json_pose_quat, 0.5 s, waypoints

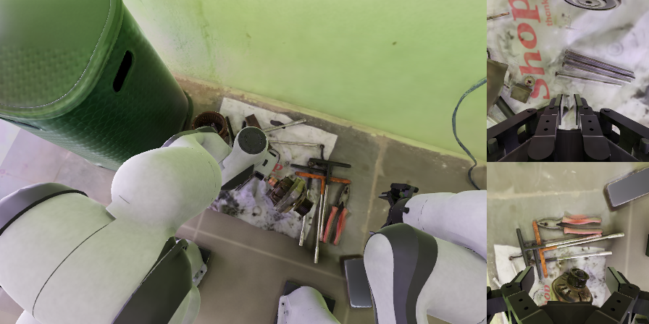R 335 -228 335, 3 0 -100, -100 0 -3, 85. L 400 139 61, 2 7 -100, -98 18 -1, 15. Camera 231 80 921, 20 7 -98, 34 -94 0
{"right": {"position": [0.335, -0.228, 0.335], "rotation": [0.009, -0.709, 0.705, -0.012], "gripper": 0.085}, "left": {"position": [0.400, 0.139, 0.061], "rotation": [0.028, -0.640, 0.767, 0.019], "gripper": 0.015}}

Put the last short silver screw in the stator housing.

{"left": {"position": [0.403, 0.142, 0.023], "rotation": [0.027, -0.642, 0.766, 0.020]}}
